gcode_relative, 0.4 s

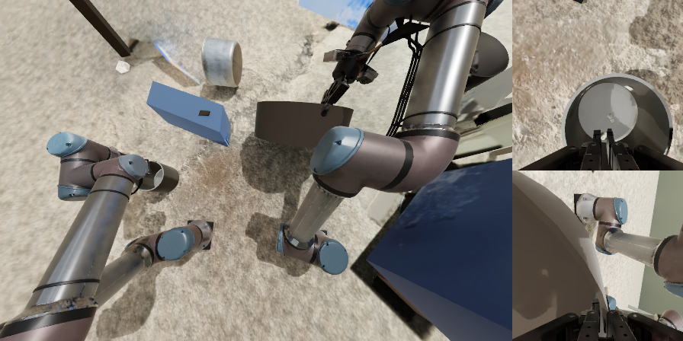R 489 -222 396, -78 41 -47, -52 -2 86, 6. L 295 536 171, 1 0 -100, -44 90 -1, 9. Camera 152 -31 837, 25 5 -97, 6 -100 -4

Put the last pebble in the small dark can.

T1 G91 G1 X0.0 Y0.2 Z-0.4 A0.0 B0.0 C0.0 S0.0
T2 G91 G1 X0.5 Y-0.2 Z0.3 A-0.1 B0.1 C-0.1 S0.2
